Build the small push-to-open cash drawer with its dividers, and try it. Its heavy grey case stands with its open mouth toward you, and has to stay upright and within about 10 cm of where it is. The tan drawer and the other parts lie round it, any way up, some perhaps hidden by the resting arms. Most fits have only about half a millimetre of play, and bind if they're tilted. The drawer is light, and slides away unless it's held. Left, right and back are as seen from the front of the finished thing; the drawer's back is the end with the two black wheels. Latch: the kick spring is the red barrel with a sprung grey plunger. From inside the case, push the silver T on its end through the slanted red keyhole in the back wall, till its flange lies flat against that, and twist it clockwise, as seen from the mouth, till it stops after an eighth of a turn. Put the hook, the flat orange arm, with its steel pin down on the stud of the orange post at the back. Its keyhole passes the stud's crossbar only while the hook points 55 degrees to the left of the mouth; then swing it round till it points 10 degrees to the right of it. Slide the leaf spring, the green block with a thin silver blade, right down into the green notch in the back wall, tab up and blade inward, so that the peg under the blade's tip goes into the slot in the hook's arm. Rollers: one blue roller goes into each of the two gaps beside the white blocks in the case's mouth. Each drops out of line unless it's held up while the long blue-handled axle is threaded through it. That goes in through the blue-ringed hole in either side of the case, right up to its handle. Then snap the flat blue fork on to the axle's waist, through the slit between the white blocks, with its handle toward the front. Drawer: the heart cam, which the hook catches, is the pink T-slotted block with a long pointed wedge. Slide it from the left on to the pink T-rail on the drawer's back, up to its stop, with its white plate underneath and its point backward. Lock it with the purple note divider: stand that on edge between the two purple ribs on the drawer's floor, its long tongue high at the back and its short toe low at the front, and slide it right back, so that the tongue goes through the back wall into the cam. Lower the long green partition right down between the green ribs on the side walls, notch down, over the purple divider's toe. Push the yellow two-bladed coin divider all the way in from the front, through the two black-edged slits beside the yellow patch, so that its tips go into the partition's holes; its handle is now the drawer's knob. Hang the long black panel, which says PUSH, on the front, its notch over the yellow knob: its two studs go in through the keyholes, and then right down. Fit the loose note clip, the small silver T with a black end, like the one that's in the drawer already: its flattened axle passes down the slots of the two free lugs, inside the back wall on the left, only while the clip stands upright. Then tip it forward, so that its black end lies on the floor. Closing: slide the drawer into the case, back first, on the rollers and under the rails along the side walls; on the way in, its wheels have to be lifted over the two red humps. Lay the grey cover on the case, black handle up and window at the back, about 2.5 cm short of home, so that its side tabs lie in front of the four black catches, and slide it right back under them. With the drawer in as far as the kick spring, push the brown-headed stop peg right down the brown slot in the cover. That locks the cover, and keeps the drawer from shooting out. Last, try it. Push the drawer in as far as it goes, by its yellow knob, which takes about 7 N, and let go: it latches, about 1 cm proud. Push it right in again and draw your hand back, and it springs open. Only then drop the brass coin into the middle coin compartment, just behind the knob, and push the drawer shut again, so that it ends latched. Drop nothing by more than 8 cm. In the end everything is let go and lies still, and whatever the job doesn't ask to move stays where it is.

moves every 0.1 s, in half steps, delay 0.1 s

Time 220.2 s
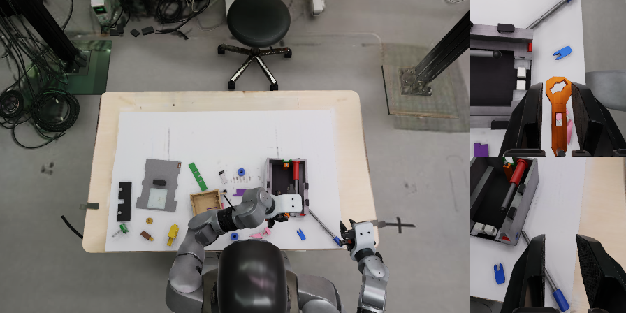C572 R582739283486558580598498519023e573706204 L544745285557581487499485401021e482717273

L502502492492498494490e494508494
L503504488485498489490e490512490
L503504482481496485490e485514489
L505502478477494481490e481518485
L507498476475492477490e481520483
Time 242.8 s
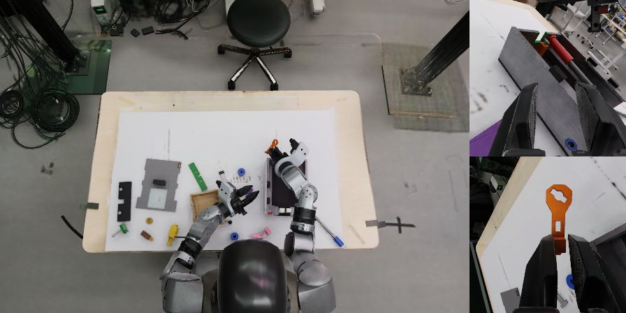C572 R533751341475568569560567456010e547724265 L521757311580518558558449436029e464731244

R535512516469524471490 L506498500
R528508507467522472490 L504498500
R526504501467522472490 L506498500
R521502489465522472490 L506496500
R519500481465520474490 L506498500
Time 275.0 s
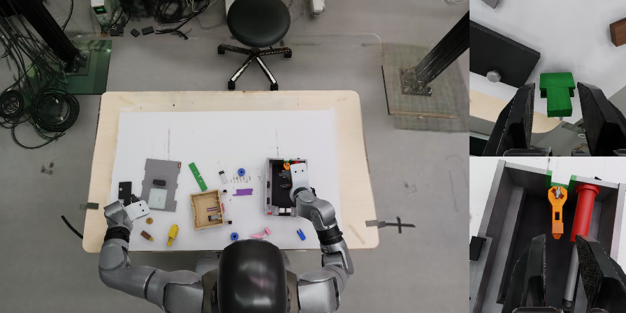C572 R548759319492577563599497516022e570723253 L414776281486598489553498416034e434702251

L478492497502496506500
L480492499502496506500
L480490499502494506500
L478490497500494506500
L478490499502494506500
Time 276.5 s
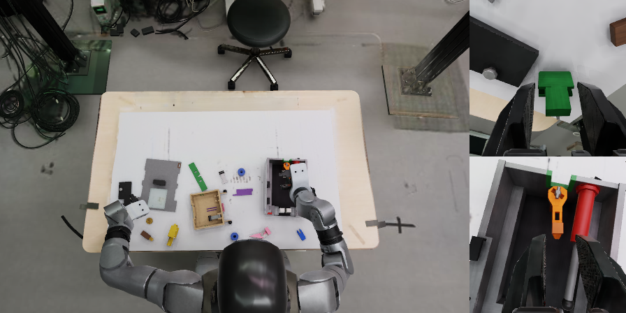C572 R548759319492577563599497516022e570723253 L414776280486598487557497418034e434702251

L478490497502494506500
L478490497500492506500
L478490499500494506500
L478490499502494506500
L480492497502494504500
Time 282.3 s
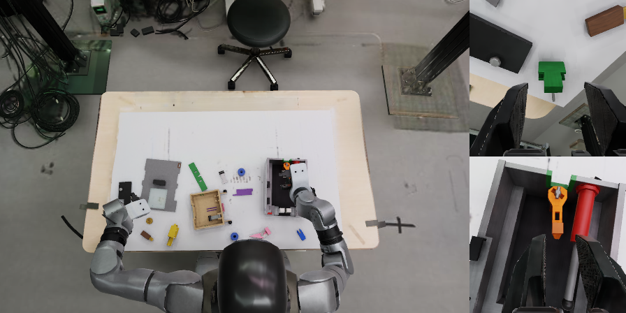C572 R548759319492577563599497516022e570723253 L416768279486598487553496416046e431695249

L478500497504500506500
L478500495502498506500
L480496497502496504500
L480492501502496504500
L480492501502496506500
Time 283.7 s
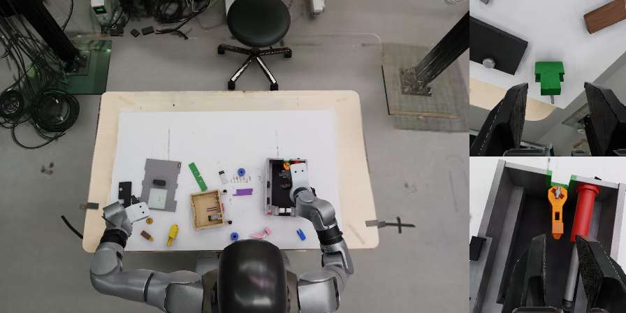C572 R548759319492577563599497516022e570723253 L416770278486598487552496414046e431696248

L480490501502496504500
L484492501
L484492503
L486492501502496504500
L484492501502494504500
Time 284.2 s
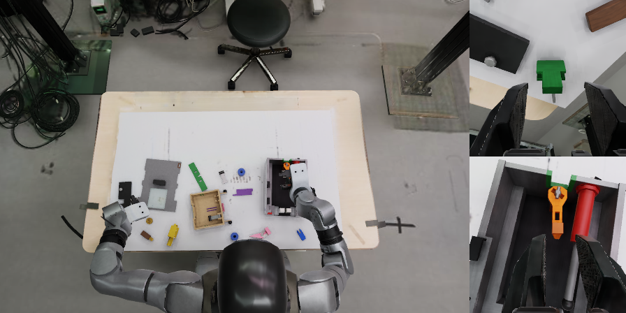C572 R548759319492577563599497516022e570723253 L415769278486598488552497414046e431696248

L486492501502496504500
L486492501502496504500
L486494501
L486492501502496504500
L486492501500496504500
L488494501
L486494501502496504500
L488494501
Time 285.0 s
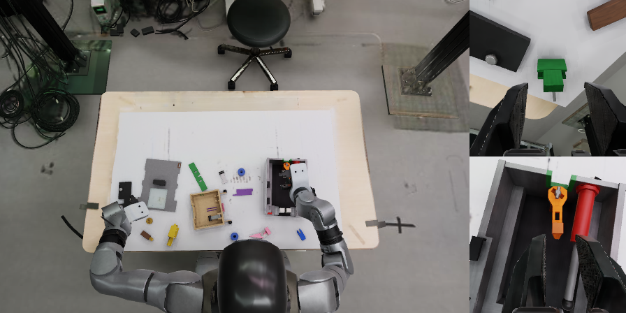C572 R548759319492577563599497516022e570723253 L415769278486598488552497415046e431696248

L488494499
L486492501
L486492501
L486492501
L486492501
L480508499502494504500
L474522499502494506500
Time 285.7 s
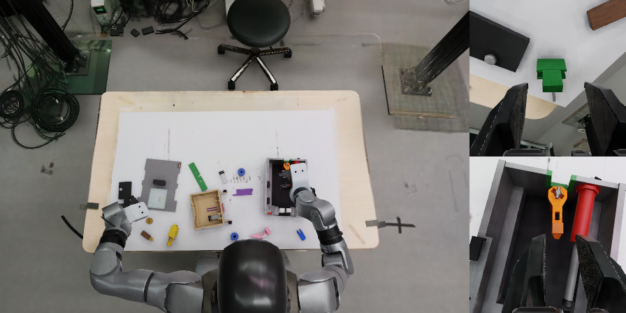C572 R548759319492577563599497516022e570723253 L415770278486598488552497415046e431696248

L476522497500496506500
L472516495500496506500
L474514497500496506500
L476514499502496506500
L476508499502498506500
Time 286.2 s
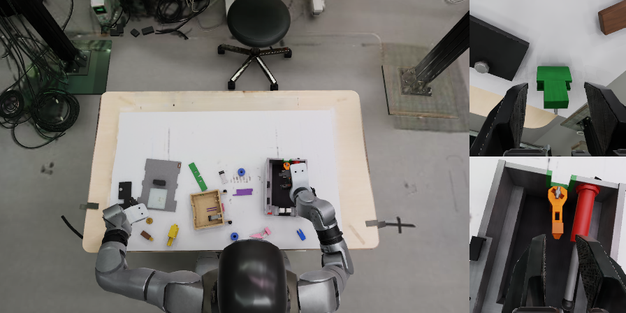C572 R548759319492577563599497516022e570723253 L414775278486598488553497416046e433700249

L478506499502498506500
L482506497
L482506497
L482506497
L482506497
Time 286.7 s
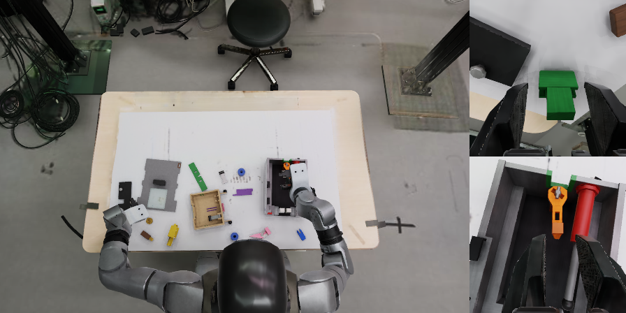C572 R548759319492577563599497516022e570723253 L412778278485598488553498415046e434702250

L482504497
L484498499
L484496499
L486494499
L484494499
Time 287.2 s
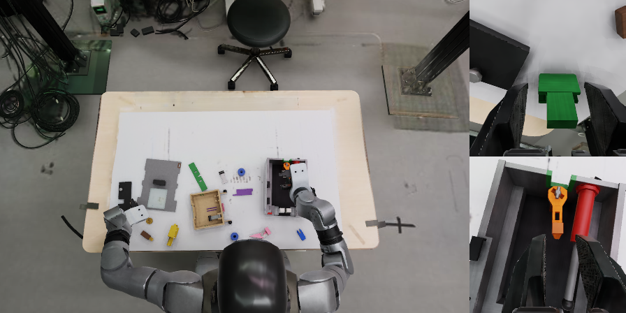C572 R548759319492577563599497516022e570723253 L412779278485598489553498415046e434704250

L486494499
L486494499
L486494499
L486494499
L486494499
L486494499
L486494499
L488496499
L488496499
L488496499
L490496500
L490496500
L492496498
L492498498
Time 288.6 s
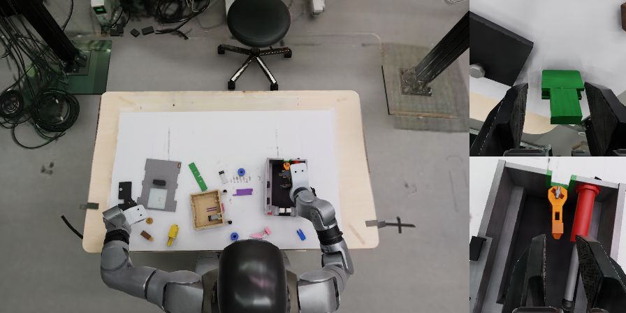C572 R548759319492577563599497516022e570723253 L411779278484598489554499416046e434703250

L494498498
L492496496
L492496498
L490496496
L490496496
L492496496
L494498494
L494498494498498500500
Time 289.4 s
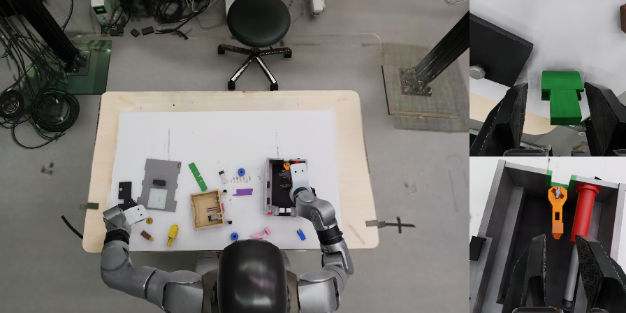C572 R548759319492577563599497516022e570723253 L412779278484598489553499416046e434703250

L492498494
L492498494
L494498496
L494498496
L494498496
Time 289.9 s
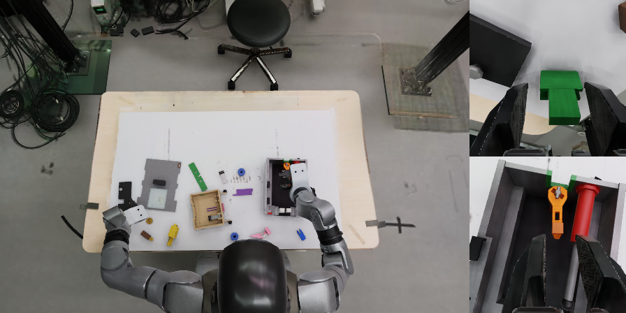C572 R548759319492577563599497516022e570723253 L411779277485598488553498415046e434703250

L494498496
L494498498
L494498496
L494498496
L494498498
L496498498
L494498498
L496498498
L496498498500498502460
L496498498500500502460
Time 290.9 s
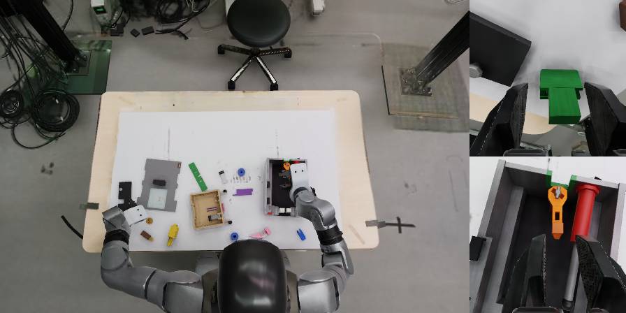C572 R548759319492577563599497516022e570723253 L411779277485598488554498416039e434704250

L494498498500498502468
L494498496500498502471
L494498496498498502471
L494498498500500502471
L492498496
L494498498
L494498496
L494498496
L494498496
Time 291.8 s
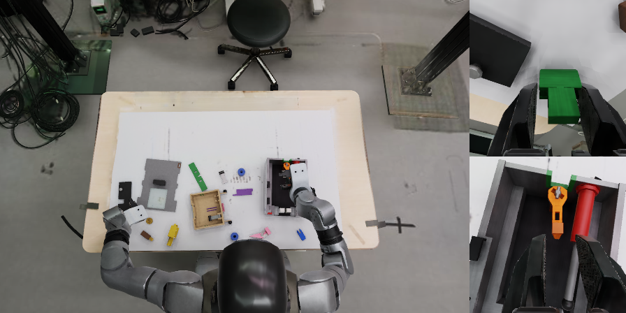C572 R548759319492577563599497516022e570723253 L411779277484598488553498415030e434703250

L494498496
L494498496
L492498496
L492498496
L494498498
L496498498
L496498498
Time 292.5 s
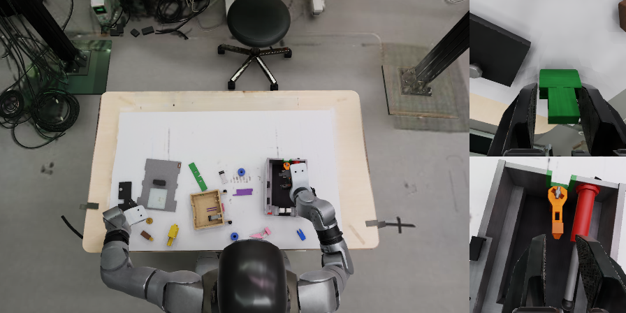C572 R548759319492577563599497516022e570723253 L411779277484598488553499415030e434703250

L496498498
L498480500
L502462504
L521458527508492496490
L540464548516486493490
L543470556518482493490
L541470562520480495490
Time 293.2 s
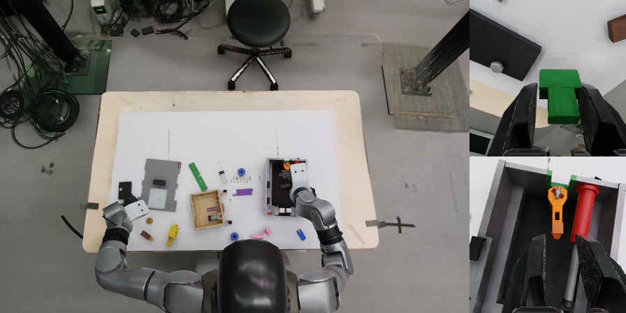C572 R548759319492577563599497516022e570723253 L415773282486599492557502418030e433700250

L541472564520478495490
L545476566520480493490
L549476566520476495490
L551476564522472495490
L547478554518474495490
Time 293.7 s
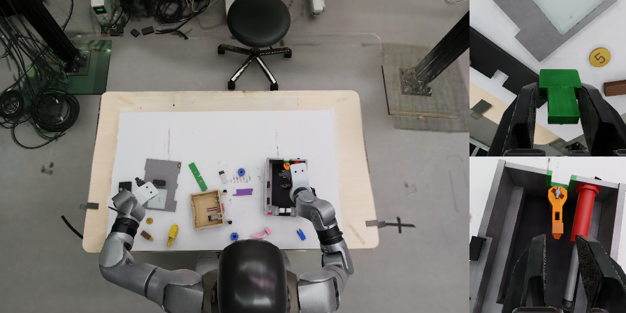C572 R548759319492577563599497516022e570723253 L425768295490599504569510428030e435701254

L549478552518472495490
L555478555518468495490
L548480546516472495490
L550484540512470495490
L558484539512464495490
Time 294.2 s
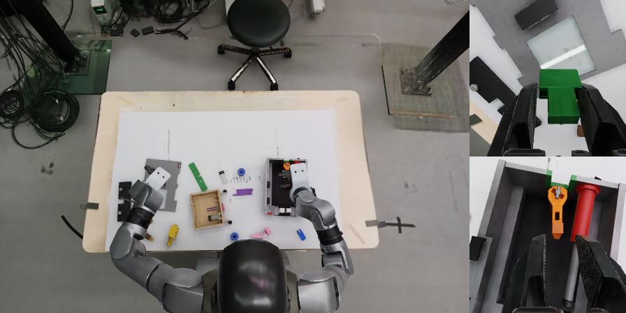C572 R548759319492577563599497516022e570723253 L437766305492599512583514445030e439705260

L552486534510470496490
L545486526506468498490
L557490525504466498490
L561492523504472494490
L563494511498472492490
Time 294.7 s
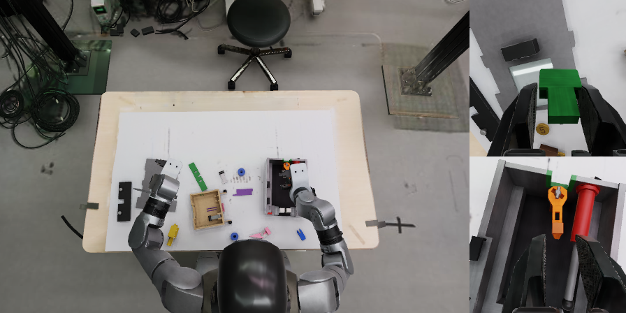C572 R548759319492577563599497516022e570723253 L449765311490598515593515467030e448710267

L580502504496474490490
L588500504493474488490
L588500498493476488490
L588500498492478490490
L586498496492478490490
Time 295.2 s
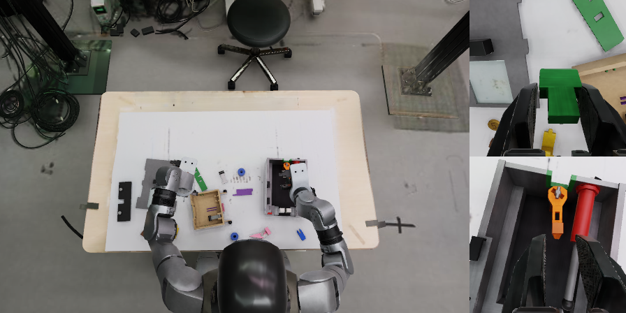C572 R548759319492577563599497516022e570723253 L464767310490599507598511484030e457712273

L578500492492480492490
L582498492492482492490e538512504
L582500488492484492490e536510502
L585502482490488492490
L593500480490492490490
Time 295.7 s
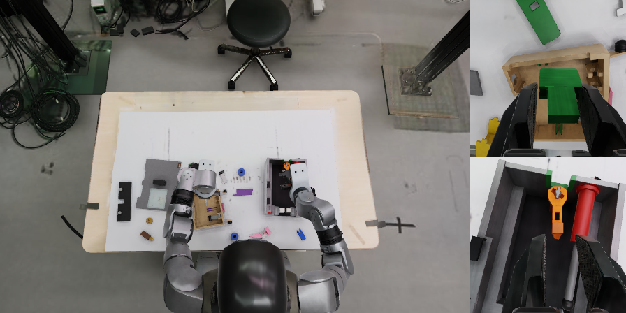C572 R548759319492577563599497516022e570723253 L481769307493600498600507498030e467716273

L581500478490494494490
L581508476490498494490
L555502487496500496490
L532496498
L514492503
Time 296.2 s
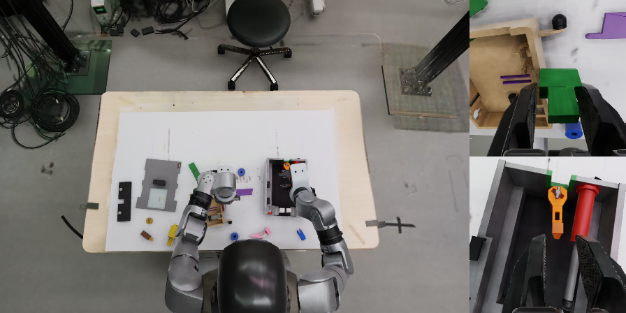C572 R548759319492577563599497516022e570723253 L495771301497599489600504503030e474718273

L514492503
L514492505
L514492505
L514492505
L514492505502504496490
L514492505
L514492503
L512492505
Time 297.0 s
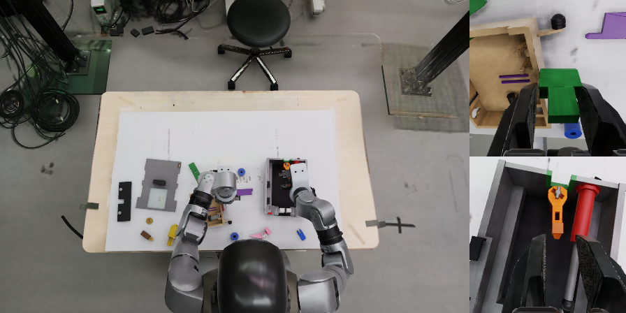C572 R548759319492577563599497516022e570723253 L495771301497599488600504503030e474717273

L512492505
L510492506
L510492506
L510492506
L510494506
L510494506
L508494504
L506494504
L506496504
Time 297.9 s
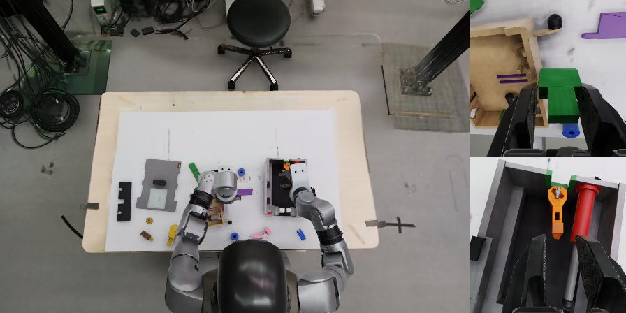C572 R548759319492577563599497516022e570723253 L496771302497599489600503503030e475717274

L508496504
L508496504
L506496504
L506496504
L506496504
L504496502
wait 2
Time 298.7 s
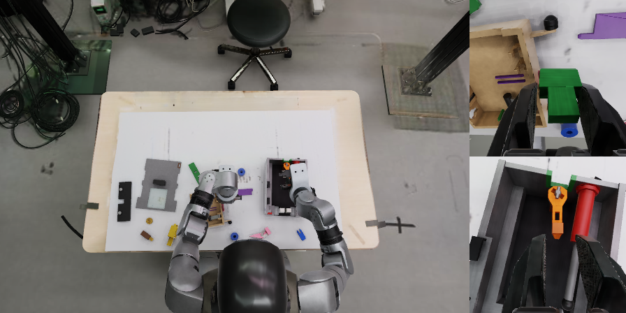C572 R548759319492577563599497516022e570723253 L496770302498599489600502502030e475717274

hold
hold
L525506485498500498490
L545512472494498496490
L549516468492496498490
L531510478494496498490
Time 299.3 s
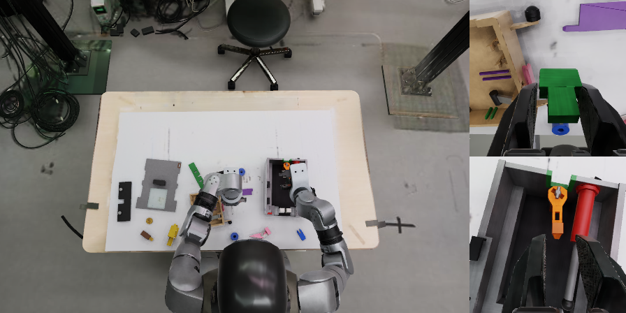C572 R548759319492577563599497516022e570723253 L501771299499599488600501501030e477718273

L523508483
L523508481496498500490
L525508481
L521508483496498498490
L515508485
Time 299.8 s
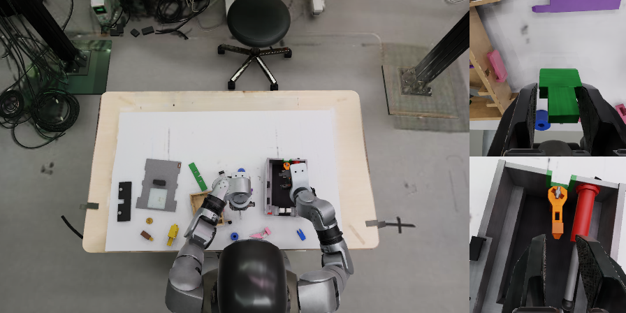C572 R548759319492577563599497516022e570723253 L507772296500599485600501503030e480719271

L513506487
L514506489496500500490
L512506491
L510508492e520504493
L510506492498498500490e520506489
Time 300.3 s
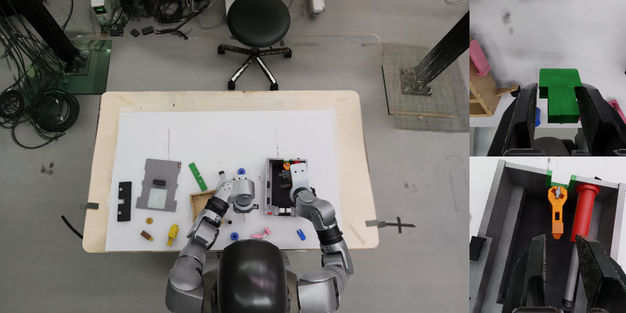C572 R548759319492577563599497516022e570723253 L510773294501599483600500503030e482720271

L502506494
L494506498
L496504496
L498504496
hold
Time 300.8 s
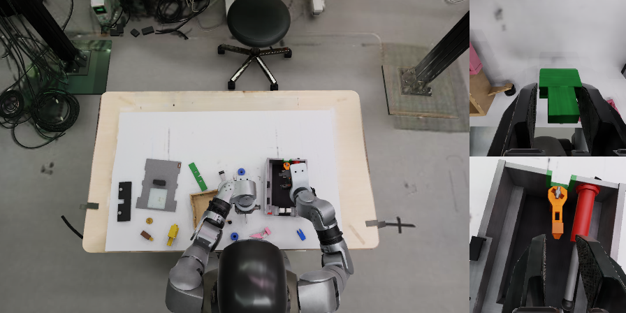C572 R548759319492577563599497516022e570723253 L511774293501598482600499504030e484720270

hold
hold
hold
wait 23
L498506500
L498512500
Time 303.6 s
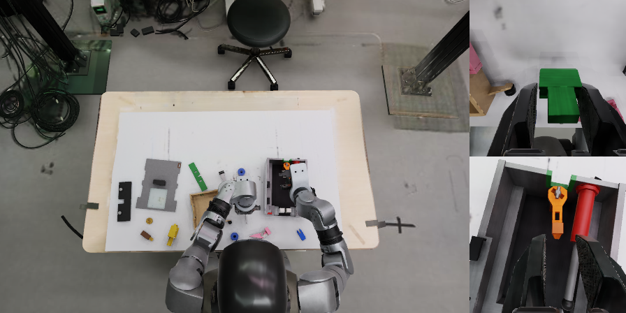C572 R548759319492577563599497516022e570723253 L511774293501598482600499504030e484720270

L496518500
L496516502
L496512502500502504490
L496512502
L494512502
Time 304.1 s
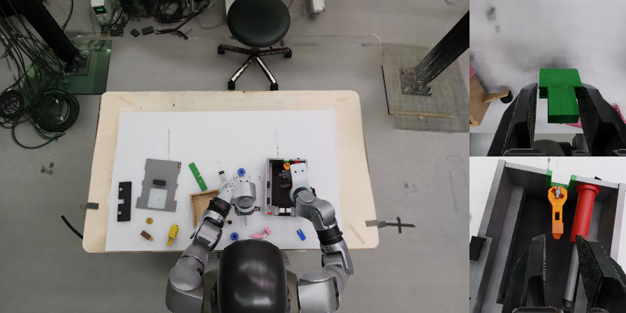C572 R548759319492577563599497516022e570723253 L511777292502598481600499504030e484719270

L496512502
L496508504
L496504504
L496500504
L496498504
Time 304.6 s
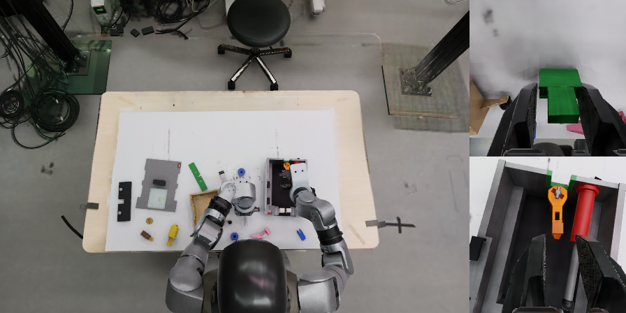C572 R548759319492577563599497516022e570723253 L511779292501598481600500504030e484719271

L496498504
L498498504
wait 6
L498500502500500500514
L498500500500500500510
L498500498500500500508
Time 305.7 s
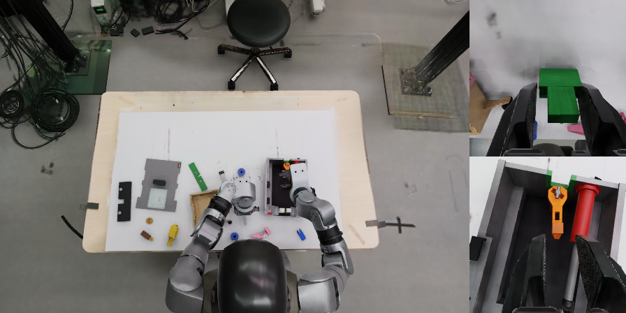C572 R548759319492577563599497516022e570723253 L511779292500598481600501504039e484718271

hold
hold
hold
L500502496
hold
